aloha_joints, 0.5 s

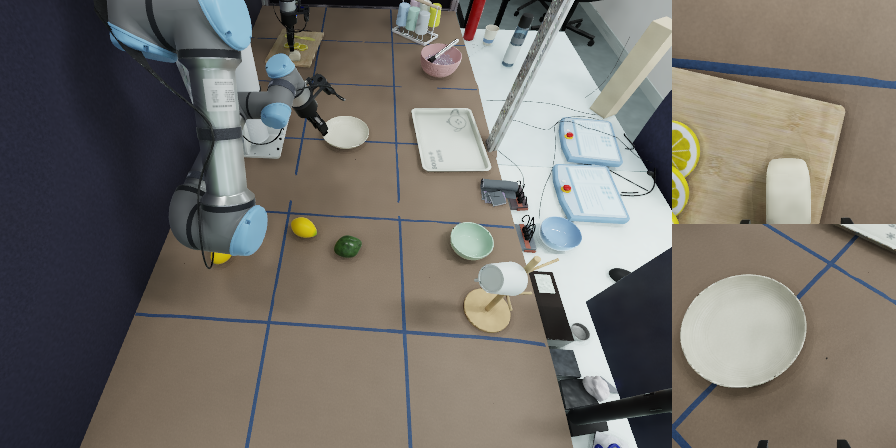R joints 14 -79 130 -79 82 41, 298 -152 182, 32 26 -91, 63 -77 0, 48. L joints 19 -38 -123 -153 -75 -109, 85 570 85, 0 -1 -100, 10 -100 1, 62. Camera 418 -1120 1000, -4 56 -82, 100 7 0
[0.332, -0.663, -2.147, -2.675, -1.313, -1.909, 0.71, 0.239, -1.378, 2.271, -1.380, 1.437, 0.714, 0.55]

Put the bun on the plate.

[0.204, -0.785, -2.047, -2.675, -1.404, -1.825, 0.70, 0.239, -1.378, 2.271, -1.380, 1.437, 0.714, 0.55]
